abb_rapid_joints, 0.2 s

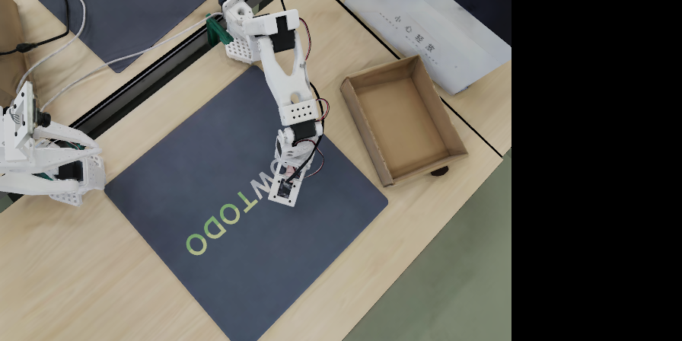R joints 27 36 -15 61 60, 248 -114 16, 13 -4 -99, -85 -52 -9, 16. Camera 267 -285 617, -11 17 -98, 67 74 6
MoveAbsJ [26.7,35.7,-14.7,60.7,59.6], vmax, fine, tool0;
g_MoveTo 16.2;

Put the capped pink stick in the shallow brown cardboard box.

MoveAbsJ [25.6,29.5,-14.8,65.6,59.7], vmax, fine, tool0;
g_MoveTo 0.0;
